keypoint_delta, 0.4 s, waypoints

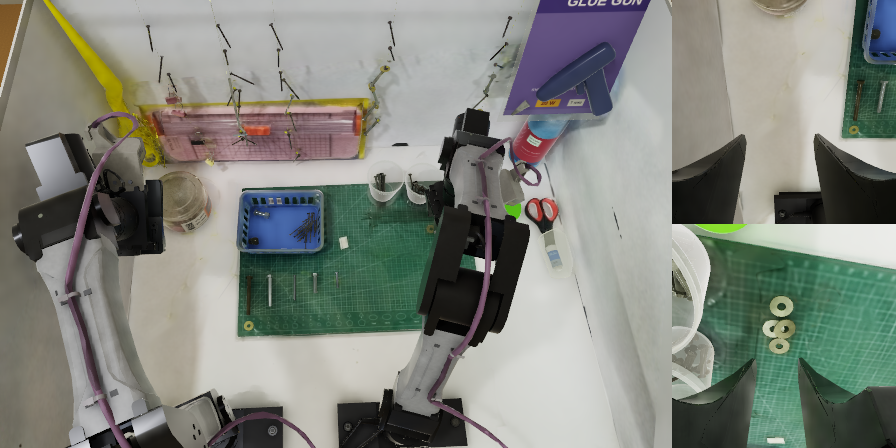R 201 881 389, 17 98 4, 22 0 -98, 31. L -281 713 282, -1 89 46, 100 -1 4, 51. Camera 920, 1 92 40, 100 -1 0

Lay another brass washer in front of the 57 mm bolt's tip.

R499526499499501499500499490 L500500500505500500496500500
